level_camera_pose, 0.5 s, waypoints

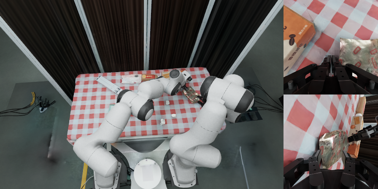R 445 1190 646, -50 51 70, -28 -86 43, 45. L 344 1202 776, 41 88 24, 57 -4 -82, 4. Camera 1236, -1 86 51, 100 1 0
R611797412450551570472414543045 L586800444541588524557496418004

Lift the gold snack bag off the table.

R606800419449551569470414541045 L586802444540589523557496418004
